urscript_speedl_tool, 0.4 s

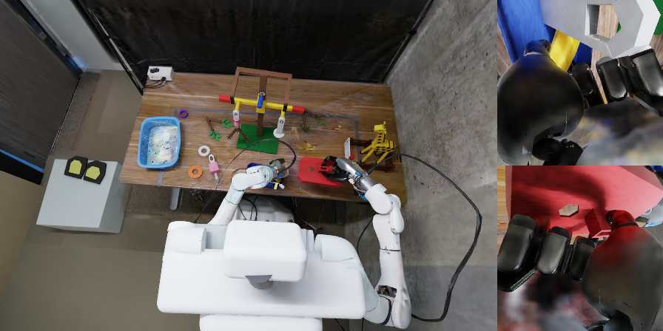R 317 1034 384, -65 75 11, -19 -1 -98, 18, tips -25 -147 237, -25 -174 238, -7 -144 142, 13 -145 137, 32 -150 128. L 124 1212 418, -27 95 18, 76 9 65, 31, tips -34 148 232, -34 188 233, -12 152 144, 5 158 133, 24 163 123. Camera 1254, 0 93 36, 100 0 0

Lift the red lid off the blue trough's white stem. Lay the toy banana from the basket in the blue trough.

speedl(in_tool([0.000, 0.000, 0.000, 0.00, 0.00, 0.00]), a=5) # right
rq_move(255) # right
set_thumb([0.000, 0.000, 0.000]) # right
set_index([0.000, 0.000, 0.000]) # right
set_middle([0.000, 0.000, 0.000]) # right
set_ring([0.000, 0.000, 0.000]) # right
set_little([0.000, 0.000, 0.000]) # right
speedl(in_tool([0.000, 0.000, 0.010, 0.01, 0.01, 0.00]), a=5) # left
rq_move(144) # left
set_thumb([-0.004, -0.009, 0.002]) # left
set_index([-0.004, 0.012, 0.003]) # left
set_middle([0.000, 0.000, 0.000]) # left
set_ring([0.000, 0.000, 0.000]) # left
set_little([0.000, 0.000, 0.000]) # left
